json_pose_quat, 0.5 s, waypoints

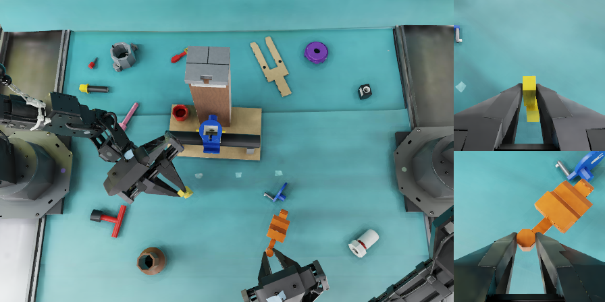R -179 -75 70, 73 23 -64, 36 -93 9, 13. L -51 108 93, -50 -65 -57, -66 71 -23, 9. Camera -158 -3 784, 26 2 -96, 0 -100 -2
{"right": {"position": [-0.179, -0.075, 0.070], "rotation": [0.040, -0.887, -0.186, -0.421], "gripper": 0.013}, "left": {"position": [-0.051, 0.108, 0.093], "rotation": [0.384, 0.272, -0.842, 0.263], "gripper": 0.009}}

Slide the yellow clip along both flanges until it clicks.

{"right": {"position": [-0.081, 0.031, 0.082], "rotation": [0.096, -0.841, -0.313, -0.431], "gripper": 0.000}, "left": {"position": [-0.023, 0.123, 0.105], "rotation": [0.220, -0.078, -0.930, 0.285], "gripper": 0.000}}
